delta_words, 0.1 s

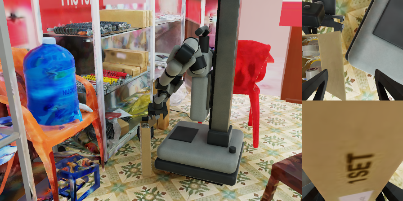R -39 848 1613, -5 30 -95, -100 0 5, 58. L 39 688 1586, 2 94 34, 100 -4 6, 65. Camera 1071, 0 34 94, 100 0 0

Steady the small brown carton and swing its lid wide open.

R left 1 away 1 tipaway 0 open 26 L left 38 up 21 away 4 tipnear 4 tipleft 2 close 9
